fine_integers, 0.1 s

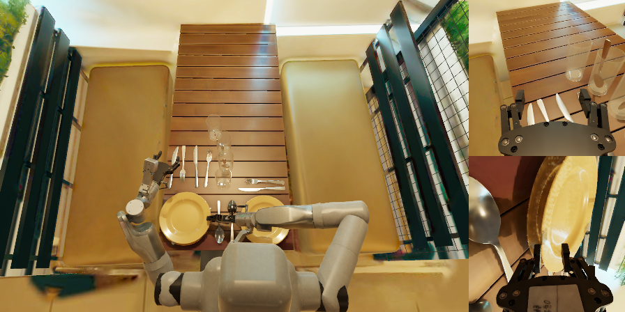R 250 144 67, 5 84 -54, 3 54 84, 26. L 466 329 234, 94 -25 -25, -26 -96 -2, 70. Camera 68 54 1231, 39 0 -92, 4 -100 1
25017,14428,6722,830,27312,14876,2611,46588,32873,23356,23468,-3376,18325,6980

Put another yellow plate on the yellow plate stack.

24918,15998,5246,763,27366,14884,2600,46588,32873,23356,23468,-3376,18325,6980
